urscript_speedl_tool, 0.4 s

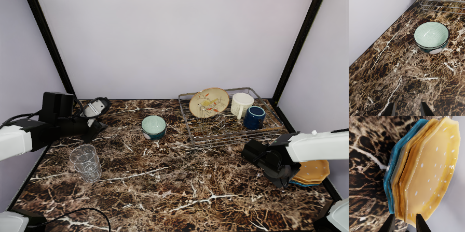R 398 599 396, 61 69 39, 57 -73 38, 26. L -259 476 510, 36 58 73, 70 35 -63, 31. Camera 667, 0 65 76, 100 0 0

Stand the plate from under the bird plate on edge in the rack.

speedl(in_tool([0.002, 0.001, 0.000, 0.00, 0.01, 0.00]), a=5) # right
rq_move(182) # right
speedl(in_tool([0.000, 0.000, 0.000, 0.00, 0.00, 0.00]), a=5) # left
rq_move(167) # left
